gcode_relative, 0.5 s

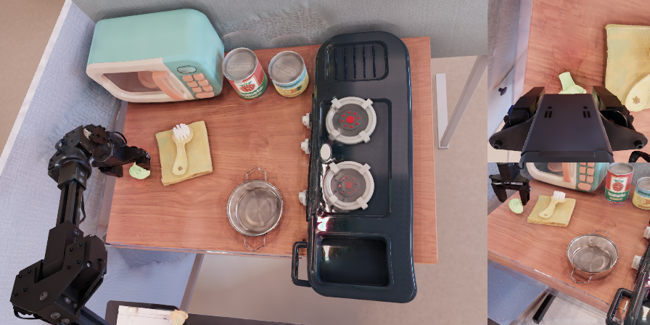R 338 185 41, 1 1 -100, 23 -97 -1, 50. Camera 148 -258 741, 26 29 -92, 8 -96 -28

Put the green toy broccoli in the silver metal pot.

G91 G1 X1.1 Y0.6 Z-16.4 A0.0 B0.0 C0.0 S50.6
